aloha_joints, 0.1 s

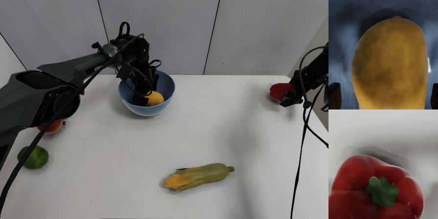R joints -25 143 -122 8 64 97, 498 -495 42, 19 6 -98, -82 55 -12, 98. L joints -30 148 -131 0 67 -101, 477 38 46, 13 -11 -99, 94 -32 16, 77. Camera 10 -22 521, 65 0 -76, 1 -100 0
[-0.527, 2.580, -2.283, -0.007, 1.165, -1.763, 0.78, -0.437, 2.498, -2.125, 0.135, 1.114, 1.699, 0.98]

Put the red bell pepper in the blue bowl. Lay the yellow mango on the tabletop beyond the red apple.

[-0.528, 2.599, -2.292, -0.008, 1.142, -1.764, 0.76, -0.429, 2.501, -2.121, 0.135, 1.086, 1.701, 0.95]
